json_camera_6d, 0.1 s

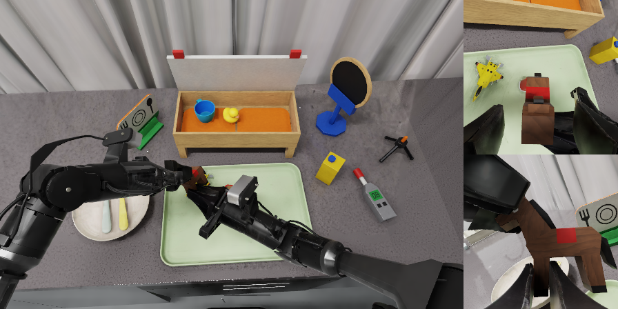R -76 78 603, -87 -42 25, 45 -49 75, 11. L -111 43 566, 55 -1 84, 84 -6 -55, 54. Camera 722, -1 -53 -85
{"right": {"position": [-0.076, 0.078, 0.603], "rotation": [0.187, -0.768, -0.613, 0.451, -0.487, 0.748], "gripper": 0.011}, "left": {"position": [-0.111, 0.043, 0.566], "rotation": [-0.057, -0.998, 0.027, 0.836, -0.062, -0.546], "gripper": 0.054}}

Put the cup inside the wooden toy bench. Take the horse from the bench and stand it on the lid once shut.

{"right": {"position": [-0.076, 0.078, 0.603], "rotation": [0.187, -0.768, -0.612, 0.451, -0.486, 0.749], "gripper": 0.004}, "left": {"position": [-0.105, 0.045, 0.577], "rotation": [-0.061, -0.998, 0.030, 0.840, -0.067, -0.538], "gripper": 0.054}}
